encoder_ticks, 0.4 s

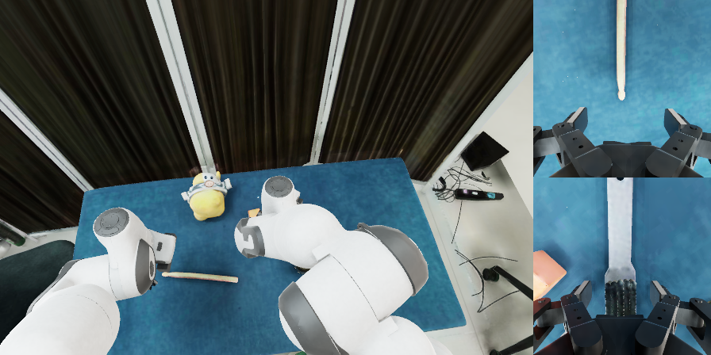R joints 45 24 -20 -135 21 157 -4, 462 -55 21, 0 0 -100, -54 -84 0, 66. L joints 11 -16 -5 -164 -2 148 62, 348 293 133, 0 0 -100, -99 15 0, 85. Camera 66 -2 1110, 49 -3 -87, -7 -100 -1
2563,2324,1825,509,2283,3832,1998,66,2177,1861,1991,178,2023,3731,2753,85

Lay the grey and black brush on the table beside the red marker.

2564,2321,1824,505,2281,3831,1999,26,2177,1861,1991,178,2023,3731,2753,85
